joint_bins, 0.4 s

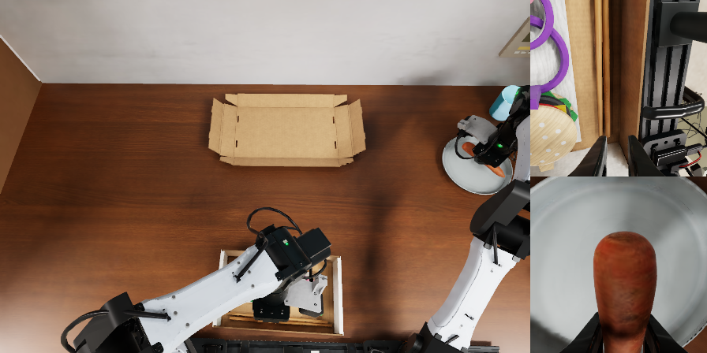R joints -26 150 143 -73 3 -70, 480 -501 62, 13 -12 -98, 68 -72 18, 26. L joints -55 88 64 -77 11 36, 92 56 122, -28 5 -96, -96 2 28, 14. Camera 42 55 868, 42 2 -91, 2 -100 -1

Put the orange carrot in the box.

134 95 97 123 128 130 49 161 114 123 127 113 153 53
